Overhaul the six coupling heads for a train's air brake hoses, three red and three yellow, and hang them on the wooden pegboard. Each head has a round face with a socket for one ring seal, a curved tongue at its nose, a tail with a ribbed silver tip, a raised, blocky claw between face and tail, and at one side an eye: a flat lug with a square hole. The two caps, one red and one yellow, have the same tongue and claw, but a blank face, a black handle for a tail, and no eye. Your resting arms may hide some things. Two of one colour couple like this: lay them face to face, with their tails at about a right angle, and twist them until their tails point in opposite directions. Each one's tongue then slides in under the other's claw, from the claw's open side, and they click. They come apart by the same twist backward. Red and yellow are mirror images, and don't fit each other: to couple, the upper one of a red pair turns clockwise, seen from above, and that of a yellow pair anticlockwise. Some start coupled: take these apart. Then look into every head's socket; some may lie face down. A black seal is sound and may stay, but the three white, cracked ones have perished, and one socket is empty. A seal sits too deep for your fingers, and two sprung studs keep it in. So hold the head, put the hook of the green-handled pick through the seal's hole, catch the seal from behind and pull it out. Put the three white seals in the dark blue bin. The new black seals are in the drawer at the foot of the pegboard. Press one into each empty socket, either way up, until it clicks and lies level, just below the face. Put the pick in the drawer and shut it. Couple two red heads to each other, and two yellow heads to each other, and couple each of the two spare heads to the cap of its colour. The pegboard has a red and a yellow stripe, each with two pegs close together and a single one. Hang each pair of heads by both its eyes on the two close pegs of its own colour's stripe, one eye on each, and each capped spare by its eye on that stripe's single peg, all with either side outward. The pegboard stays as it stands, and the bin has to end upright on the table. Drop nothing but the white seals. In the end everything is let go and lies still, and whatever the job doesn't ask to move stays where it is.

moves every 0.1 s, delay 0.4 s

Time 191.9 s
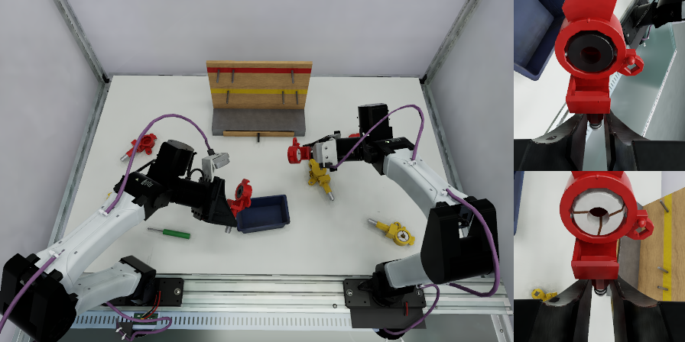C560 R533692377412542520487438577017 L484694332582557500549428451017

R524519486491499487490 L470506512502504511490
R526518486491500486490 L468506515502504511490
R531519488490501485490 L464506523502503513490
R524515488491500488490 L471503518501503510490
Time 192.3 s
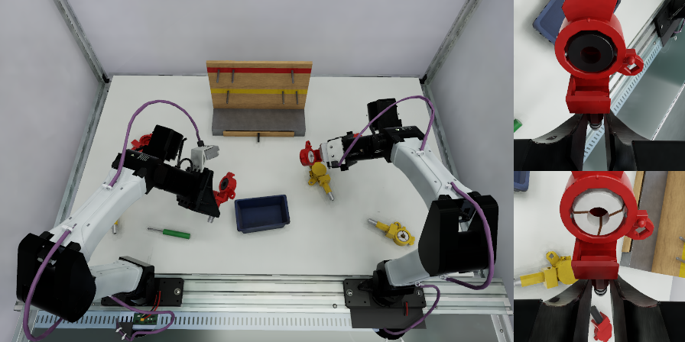C560 R544698378421559520481446582017 L473699339572569500560437450017

R524516487491500488490 L471504517501503510490
R526517486490500487490 L470505517501503511490
R531518488490502485490 L465506524501502513490
R524514488491501488490 L472504519500502510490
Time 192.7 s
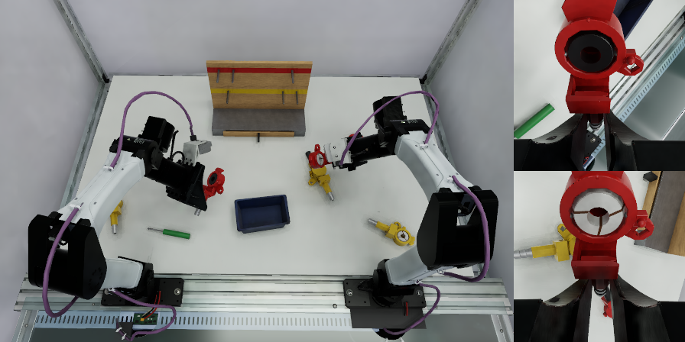C560 R552702378431569519477453585017 L464703346563577500567445449017

R524515487491501487490 L472505519500502511490
R526515487490500487490 L470505520500501512490
R532517488489501485490 L465507525500501514490
R525514488490501488490 L472504519500500511490
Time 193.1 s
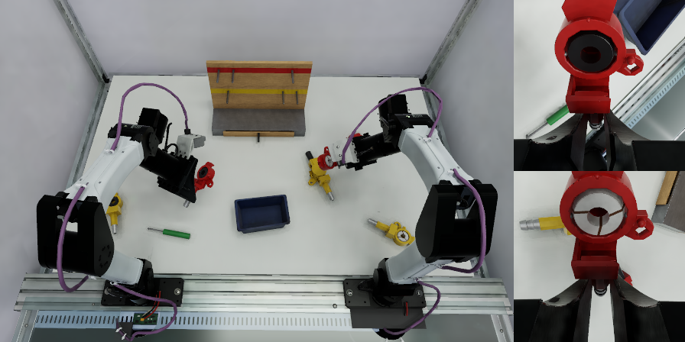C560 R560705379441579518474460588017 L456707353554584500572454448017

R526515486490501487490 L472505519499501513490
R527515486490501486490 L471506521499501514490
R532516487489501485490 L468508527500500516490
R538518488488502482490 L466512529500500518490
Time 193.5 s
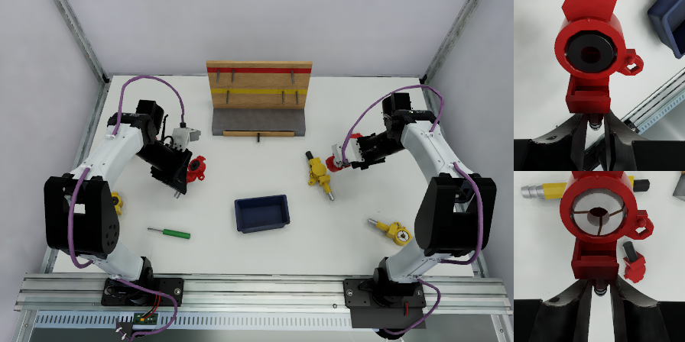C560 R567708379451585516473467591017 L450710360545589501577462448017

R542520488487503480490 L466514529500499520490
R535516487488502483490 L472509526501500518490
R537517487488502482490 L476511525501500518490
R540518486488503481490 L480512522501499518490
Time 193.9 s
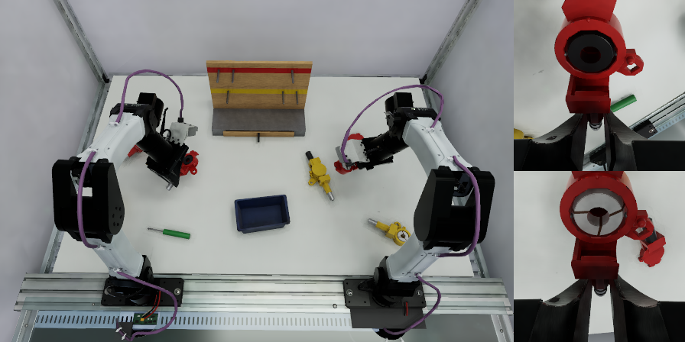C560 R578713380465593513473477594017 L442715368530595500582474449017

R533515486489502484490 L484509518501499515490
R527520487490501487490 L490513513501499512490
R521523489492500489490 L493516509501499509490
R513527490493500493490 L495519507502499505490
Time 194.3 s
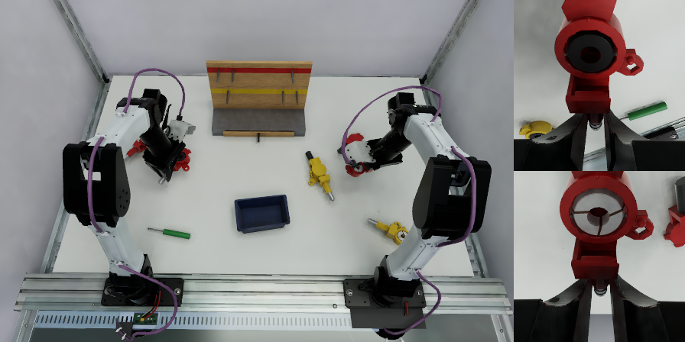C560 R589718380483598508475488596017 L435720375513599500585489449017

R507532488493499495490 L496523502500499503490
R502531484493499498490 L497521497
R500528481493499499490 L498516497
R499521482494499500490 L499510498
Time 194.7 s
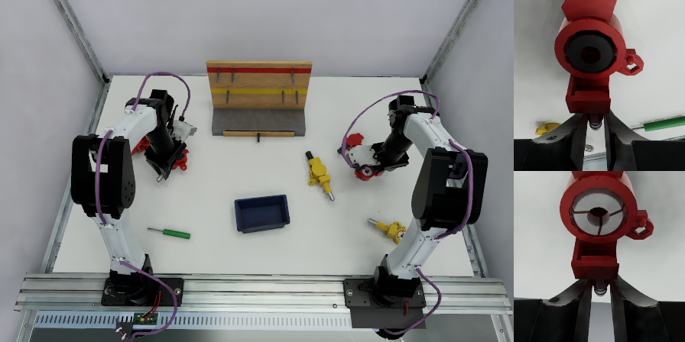C560 R596723381494600504476494597017 L433725379503600502586499448017

R498516482494499500490 L499507498
R498513481493499500490 L499504496
R498512480492499500490 L499504496
R498512479492499500539 L499504496498499501538
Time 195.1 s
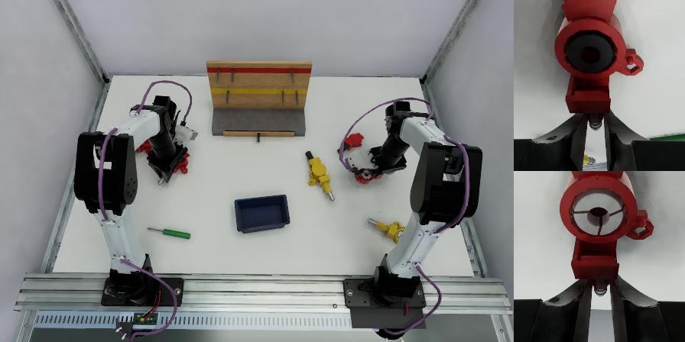C560 R597729382496600504476495597017 L432731379502600502586500448017

R497511478491499501539 L499504496498499501538
R497511478491499501534 L499504495498499501534
R497509479492499501500 L499503493497499500500
R498507483493499500500 L499502493497500500500
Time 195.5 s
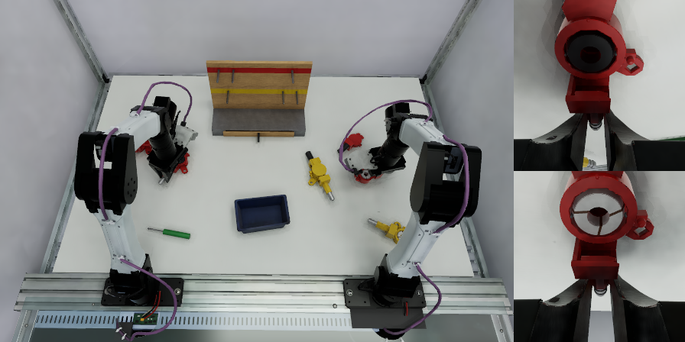C560 R597730383496600506476494597020 L432731380502600503586500449019

R499504488495499500500 L500501494
R499501495 L499500496
L500500497
L500499498
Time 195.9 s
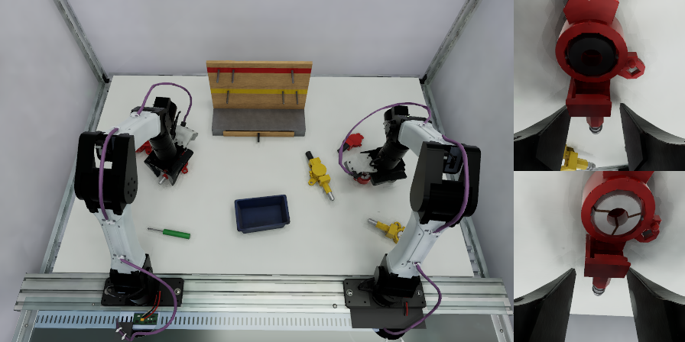C560 R597732379496600501476498597055 L432732380502600503586500449054

L500499498
L500499498
R500487501 L499487498
R500474501 L500474499
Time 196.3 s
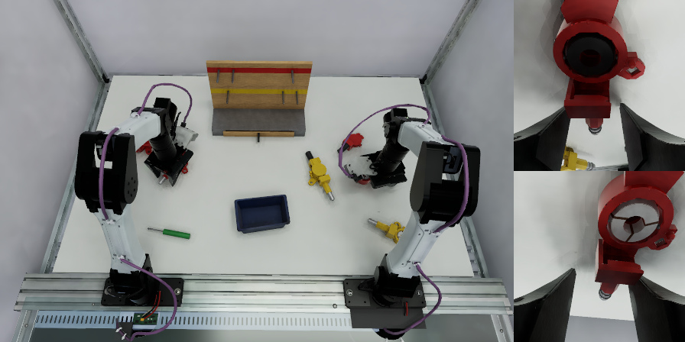C560 R597733377496600499476500597055 L432733379502600503586500449054

R500462502 L500462501
R501451507503500500500 L500452506
R501457508505500500500 L500459507504500500500
R501467506505500500500 L500469504504500500500
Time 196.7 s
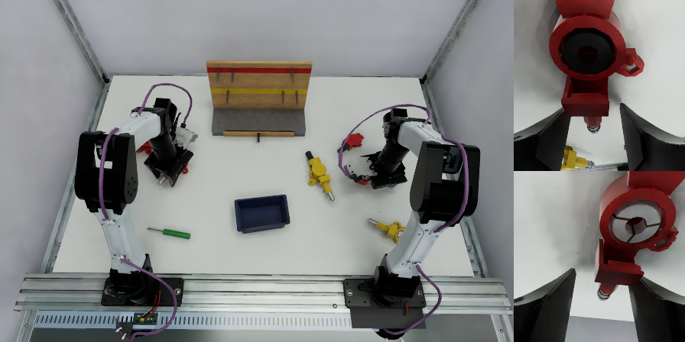C560 R597732376496600496476503597055 L432732377501600499586498449054

R500479504505500500500 L500479501503500500500
R500484505504500500500 L500484502503500500500
R500485508506500499500 L501485505504500500500
R501485509506500499500 L501485507505500499500
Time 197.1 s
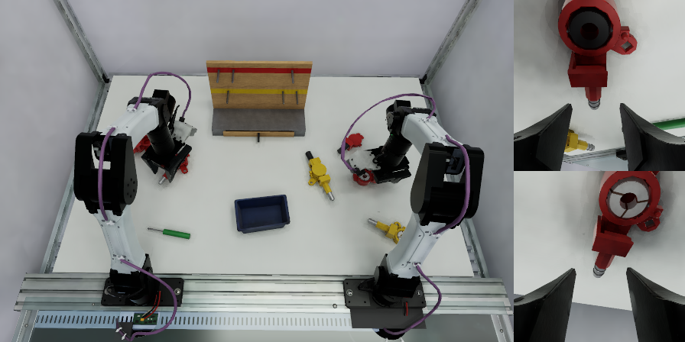C560 R597724376496600495476504597055 L432724378501600499586498449054

R501485510506500499500 L501486508506500499500
R501488509505500500500 L501489506505500499500
R500494506503500500500 L500494504
hold
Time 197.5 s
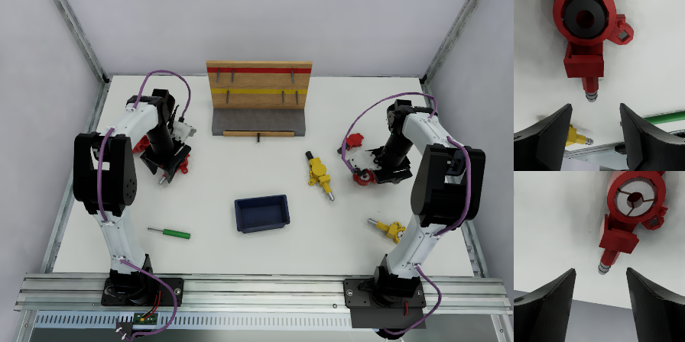C560 R596724375495600494476505597055 L432723377501600497586497449054

R500502499 L500503501
R500502499 L500503500
R500502499 L500503500
R500502499 L500503500
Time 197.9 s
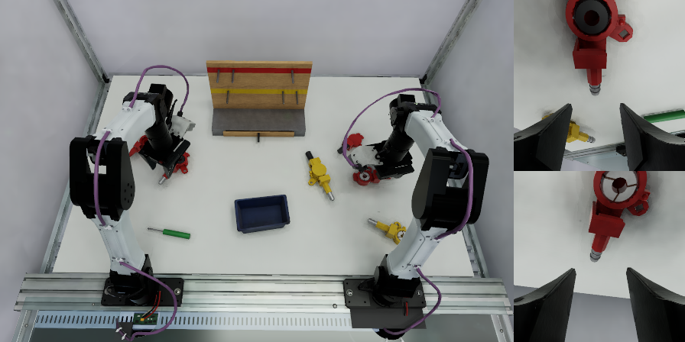C560 R597720378496600499476500597055 L432719379502600502586500449054

R500502499 L500503500
R500502499 L500503500
L500503500
L500503500
R500502499 L500503500
R496500498499503500500 L500503500
R493499498499506500500 L500503500
R485496496499513500500 L500503500
R478493496499520500500 L500502500
R473490495499526500500
R472487494500530500500
R473485495501532500500
R472484496501533500500
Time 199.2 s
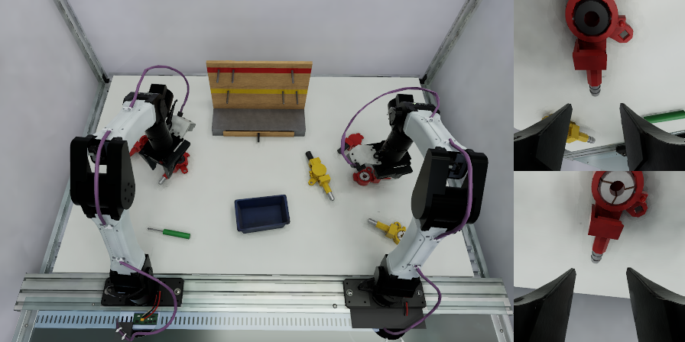C560 R594720377496600499483501599055 L432720379502600501586499449054

R472484496501533500500
R471485497501534500500
R471488495501534500500
R471491495500534500500
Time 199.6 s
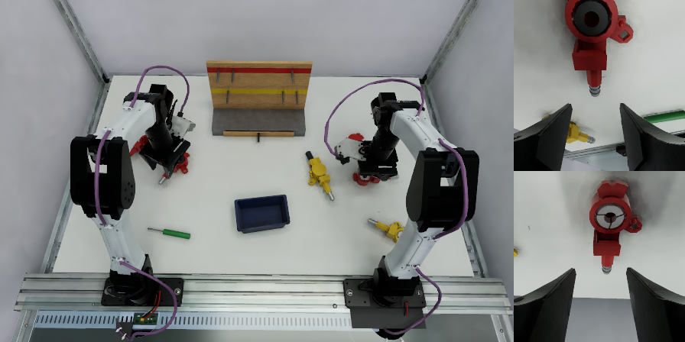C560 R586718375496600498507503600055 L432720379502600501586499449054

R471493495500534500500
R470494496500534500500
R470497497500534500500
R470500497500534500500
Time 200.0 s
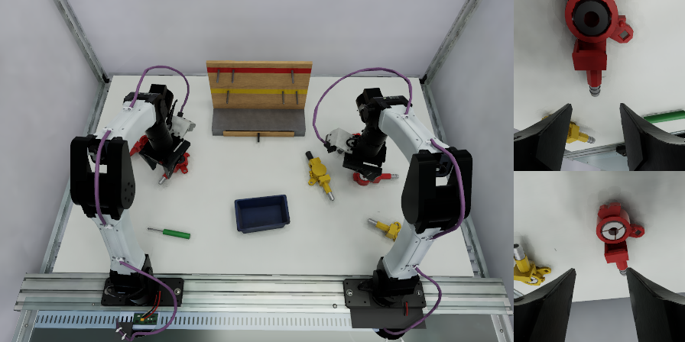C560 R578715374497600499531502595055 L432720379502600501586499449054

R470503498500534500500
R469506498499534500500
R469507500499533500500
R471508502500531500500
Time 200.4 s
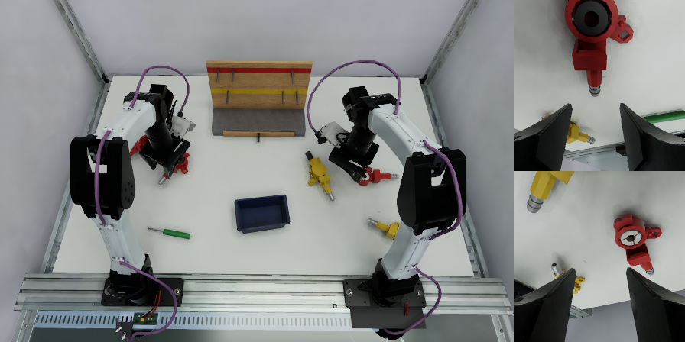C560 R570713372497600500556502583055 L432720379502600501586499449054

R477507504501525500500
R480506505501522500500
R482506506502519500500
R483506507502517500500
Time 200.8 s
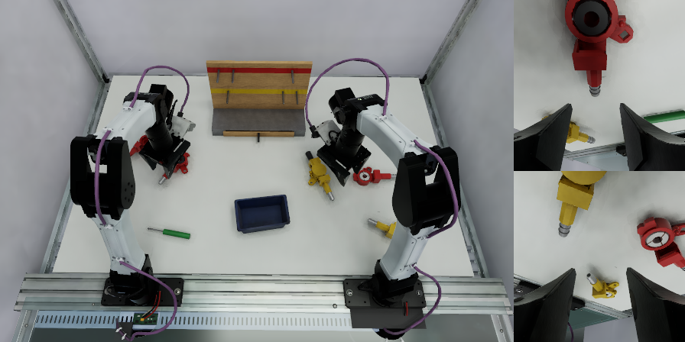C560 R561714368497600499579503561055 L432720379502600501586499449054

R483506507502515499500
R485506508502513499500
R486507508501512499500
R487506508502512500500
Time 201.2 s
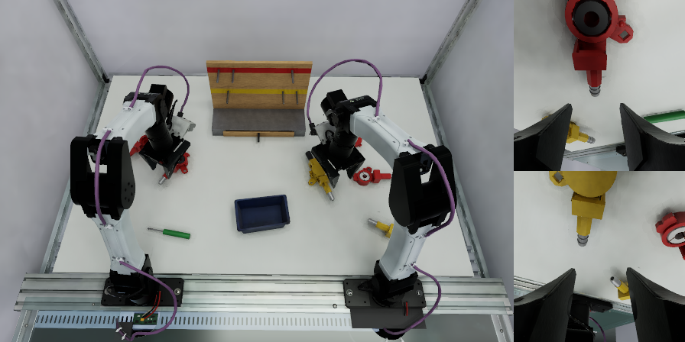C560 R557715367497600499588503548055 L432720379502600501586499449054

R489505509502511500500
R491504509503508500500
R493504509502505500500
R494504509502503500500
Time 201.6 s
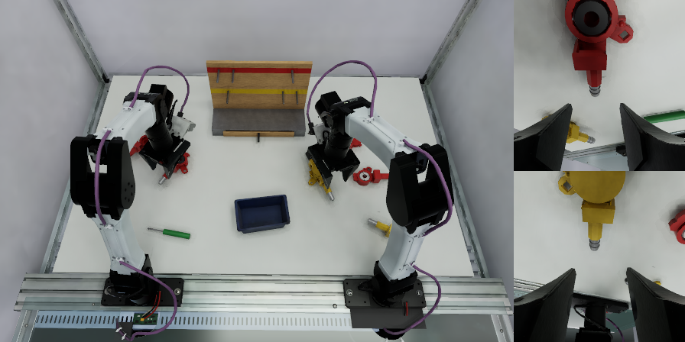C560 R553716367498600498593503538055 L432720379502600501586499449054

R495504508502502499500
R495504509
R495503508
R497502506
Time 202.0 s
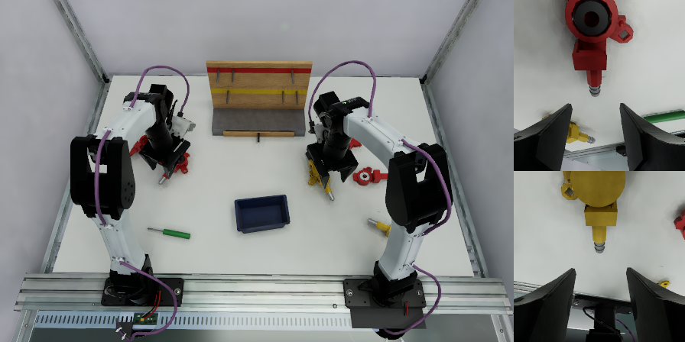C560 R552716367497600499594503533055 L432720379502600501586499449054

R499500504
hold
hold
hold
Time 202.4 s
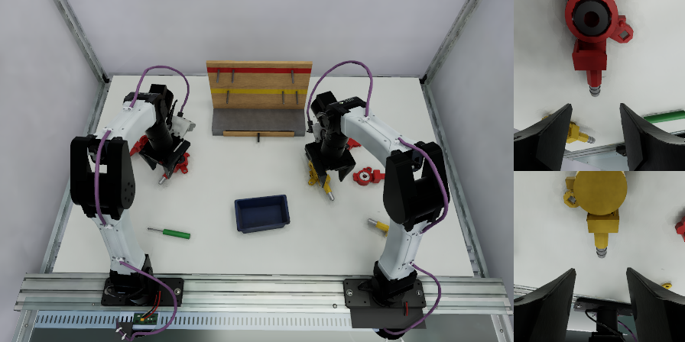C560 R551717368498600500595502532055 L432720379502600501586499449054

hold
hold
R501505497
R501511495
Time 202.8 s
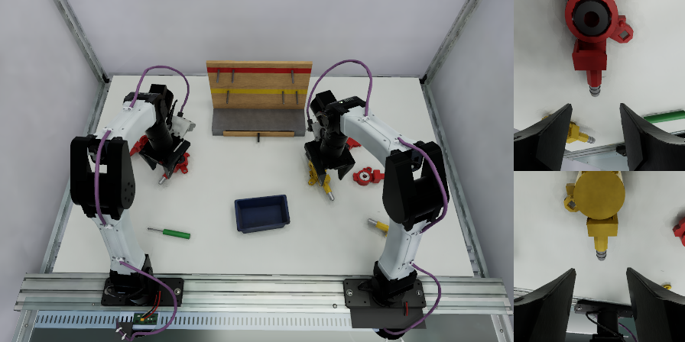C560 R551717369498600501595501531055 L432720379502600501586499449054

R502520492501499500500
R503528488
R504527486
R502521492
R501516497503500501500
R501515497
R501512495
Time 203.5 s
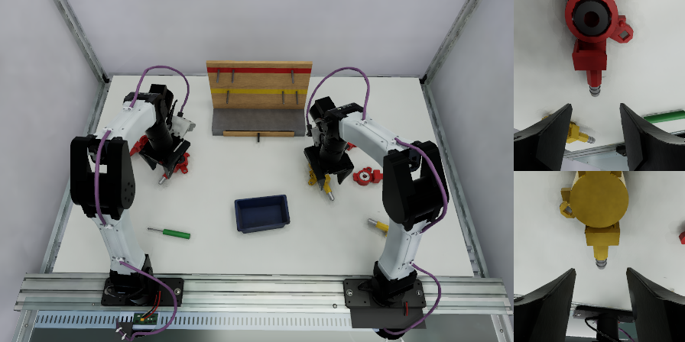C560 R551723367499600500595501532055 L432720379502600501586499449054

R501511495
R502511494
R502513493
R503512492
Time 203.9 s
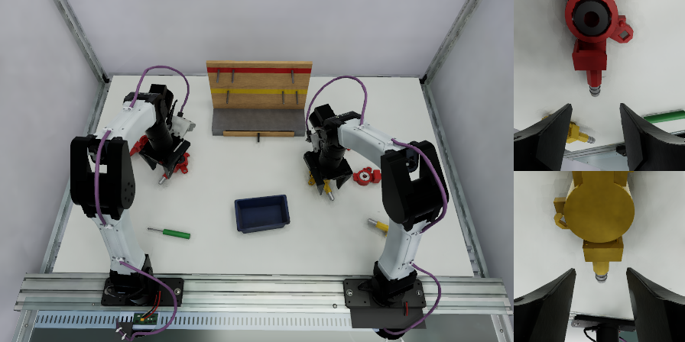C560 R551728367498600503595501532055 L432720379502600501586499449054

R503511492
R502511492
R503510491
R503509490497500499500
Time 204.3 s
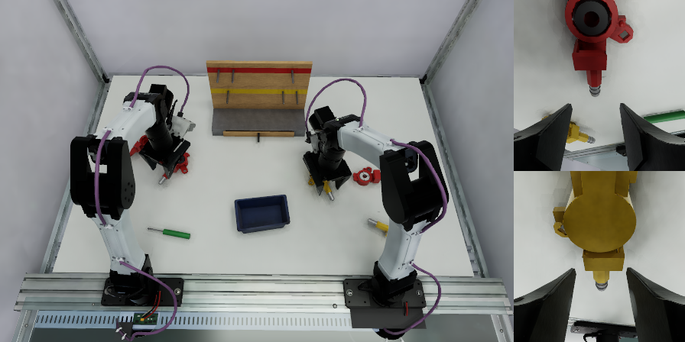C560 R551729368497600504595501532055 L432720379502600501586499449054

R504508490497500499500
R503508490497500499500
R504508489497500499500
R503506491497500499500
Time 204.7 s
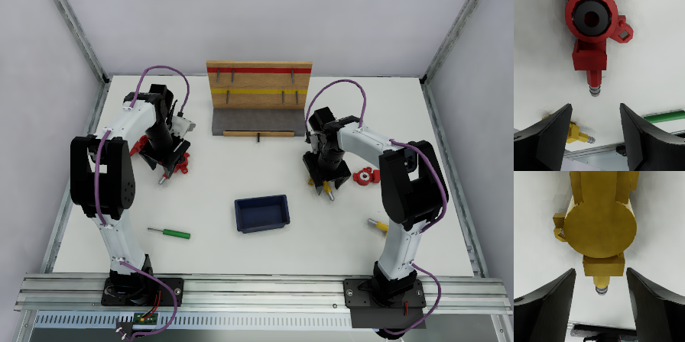C560 R551730368497600505595501532055 L432720379502600501586499449054

R502503495
hold
hold
hold
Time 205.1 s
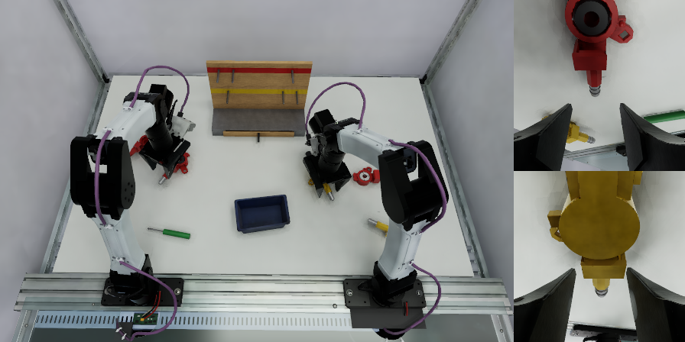C560 R552732366498600503595501532055 L432720379502600501586499449054

R500500499500499500460 L502498499502502500506
R500500499500500500460 L505496498505504499506
R500500499500500500460 L511491497510509497505
R500500500500500500484 L516484497516514496500
R500500500500500500484 L521475501522518494500
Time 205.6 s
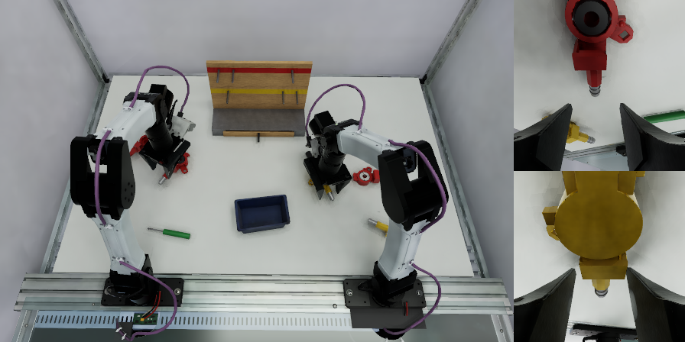C560 R552732366498600503595501532043 L432720379502600501586499449055

R500500500500500500484 L524472505525521493500
R500493500 L525474506525521492500
R500487500 L525478506525522492500
R497473498500500502490 L525479506524522492500
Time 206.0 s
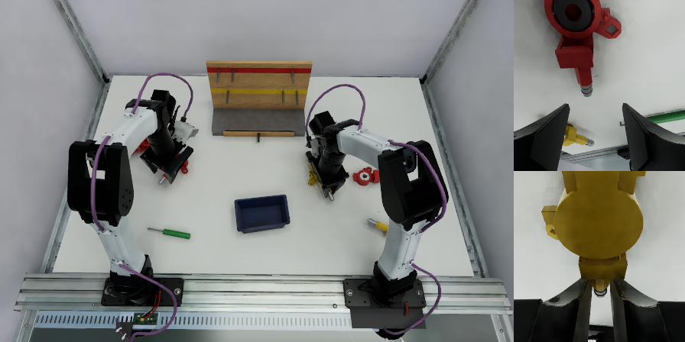C560 R552732366498600503595501532017 L434720375503600506583501444060

R495459497499500503490 L526477507525522492500
R486449492498502511490 L527475508526522492500
R476443491500503519490 L528475507526523491500
R469443485499505526490 L528475507526523491500
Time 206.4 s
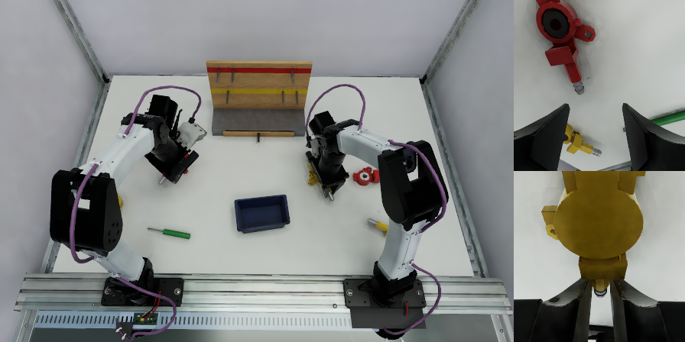C560 R552732366498600502595501532017 L441714373512596526570511429060

R465445481497506529490 L528474507526523492500
R471458487497504523490 L523479509520518493500
R471459487497505524490 L524478508520518493500
R469457486497506526490 L525477508521518493500
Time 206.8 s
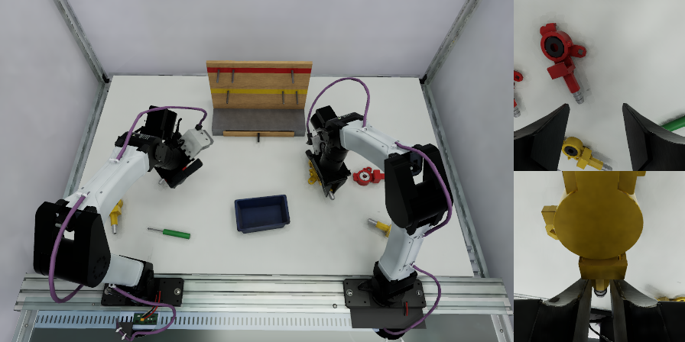C560 R549724362492600498595508531017 L446709372523589540559520422060

R474461490498505523490 L521482505518515494500
R472457487498505526490 L523477504520517494500
R470457483496505528490 L525474506522518493500
R476464485496504523490 L521478505519516494500
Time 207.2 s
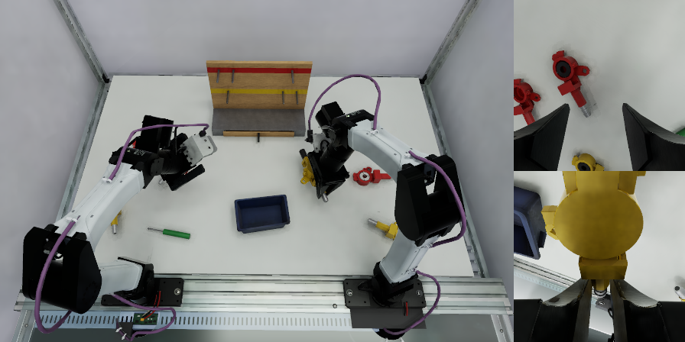C560 R541715356472596494592529525017 L451705372535579550546532417060

R473461482496505525490 L524476504520517493500
R470458481496505528490 L525473504522519493500
R475464485497504524490 L522478504519516494500
R471459485498504527490 L524475502521517493500
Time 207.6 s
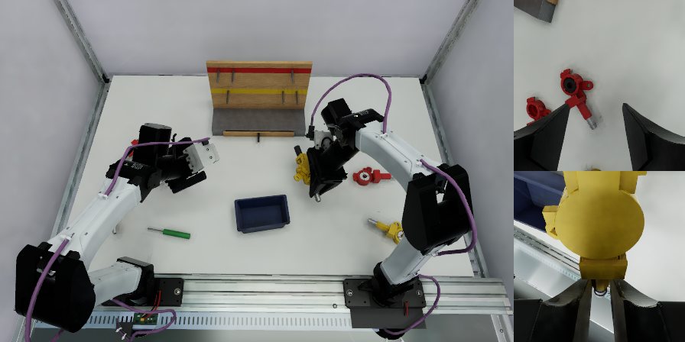C560 R535706353454588493586547520017 L455702370545570555537541417060

R467455486498504529490 L526472502523519493500
R472462488498503525490 L522476502519516494500
R470456487498503528490 L524472501521517493500
R467453485498503531490 L525470501523519492500
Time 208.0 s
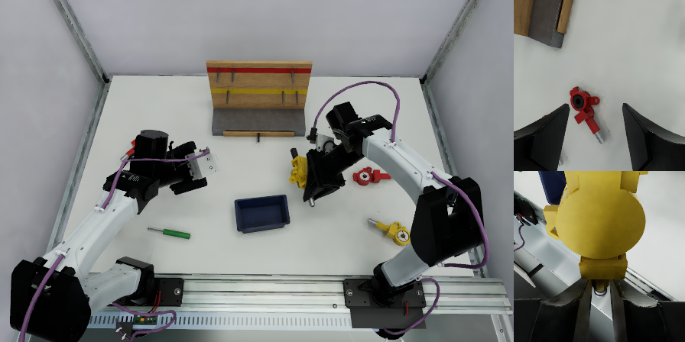C560 R530700347440579492578561513017 L459699370555561557529551419060

R472460487499502526490 L522475499520516493500
R470454486500502529490 L523472498521518493500
R468448487500502531490 L524469499523519493500
R474456489500501527490 L521473499520516494500
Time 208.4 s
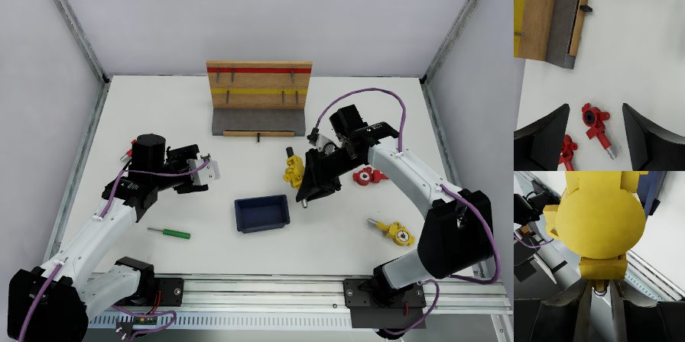C560 R524694343426567492567574505017 L464696370565551557521560423060

R472450487500501529490 L522473497522517494500
R470446488501501531490 L523470496524518493500
R476454489502500526490 L519473497521515494500
R475447487502500529490 L521470495522517493500
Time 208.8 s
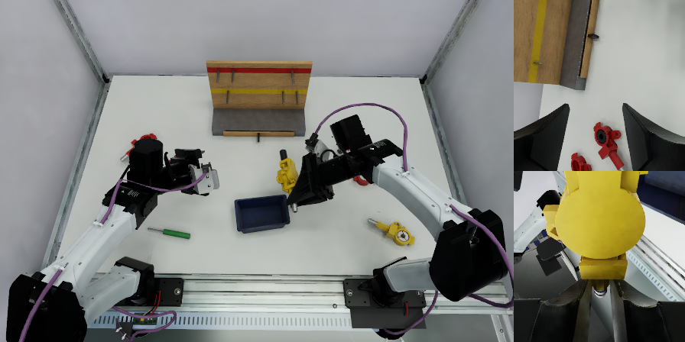C560 R518689339416554494554584499017 L468693369573541554515568428060

R473442488503501531490 L523468495524519493500
R476447486503501529490 L525468492526521492500
R480447488504500526490 L526469492527523492500
R488452499507502521490 L526468490528523492500
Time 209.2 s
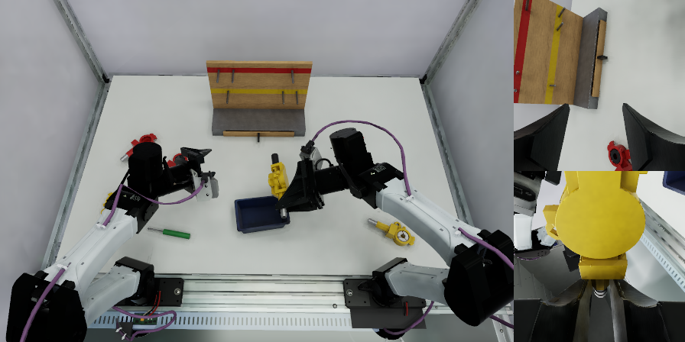C560 R510681334407536497536593491017 L473689368582530549509578438060

R494460502509502516490 L526466490529523491500
R498469502509501511490 L524466488529523491500
R499475500509500509490 L523467487528521492500
R500478499509499507490 L518471487524518493500
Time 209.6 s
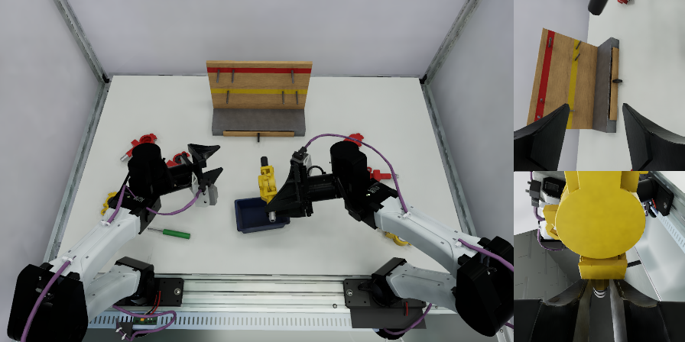C560 R503675330402518497518597485017 L479684367591517538505587451060

R500479499509499507490 L515473487522515494500
R501482499509499506490 L513476488520513495500
R500485499507499505490 L512479490518512496500
R500489499505499503490 L511481490516511496500
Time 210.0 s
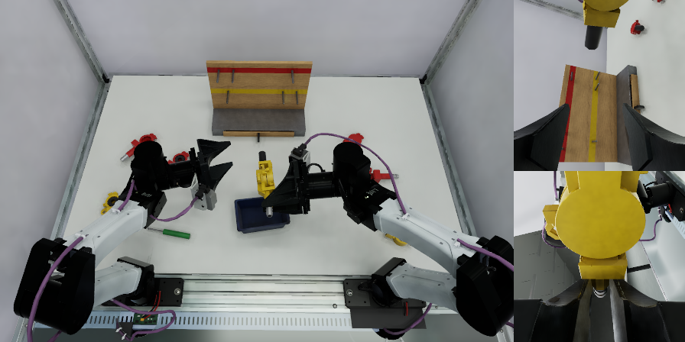C560 R503672330401513499513598485017 L485679366597504523503595468060

R500494500503499502490 L509482492515509496500
R500496500 L509480493515509496500
R500497500 L509479493515509496500
L507481495513507496500
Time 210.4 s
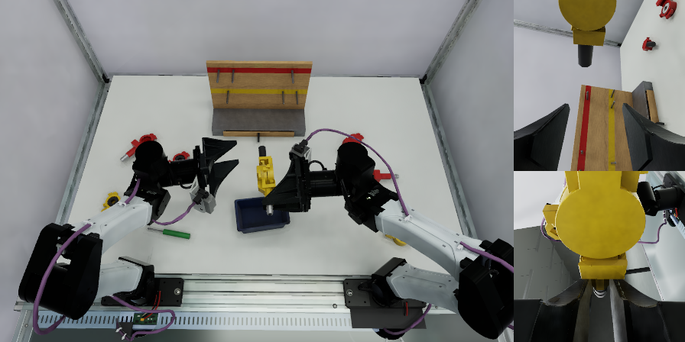C560 R503668330400509499509599491017 L488676364599499513504597478060

L505481496511505497500
L504483496509503497500
L503485497507503498500
L503486498506502498500
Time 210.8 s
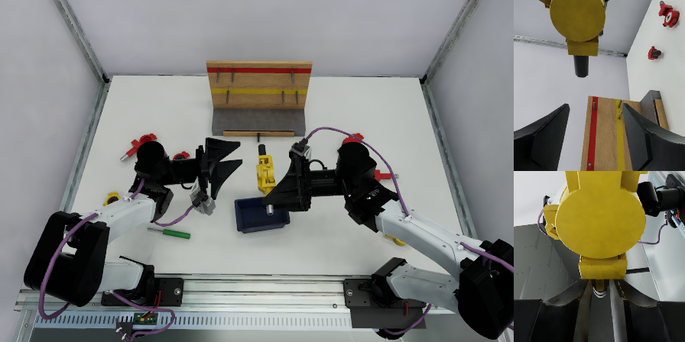C560 R503668330400508499508599492017 L490675363600496506505599485060

L502487499505502498500
L502489499504501499500
L501494499
hold
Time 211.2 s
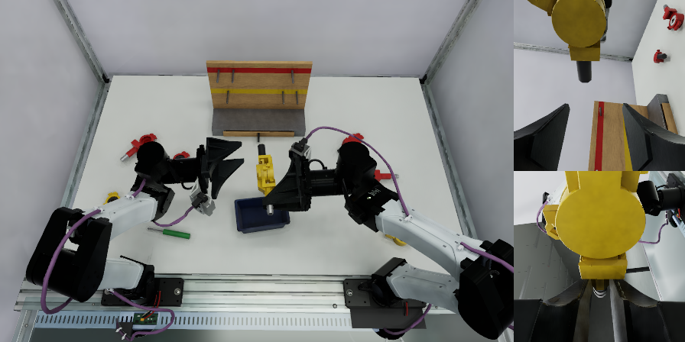C560 R503667330400507498508599493017 L491673362600495504506599489060

hold
hold
hold
hold
